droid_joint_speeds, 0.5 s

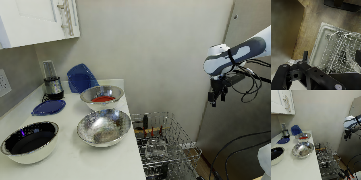R joints -6 -14 -7 -135 -16 115 -18, -149 -410 113, -21 16 -96, 95 25 -17, 88. Camera 533 105 505, -26 -87 -41, -96 28 2

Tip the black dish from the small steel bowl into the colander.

[0.13, -0.15, 0.17, -0.05, 0.25, -0.12, 0.28, 0.00]
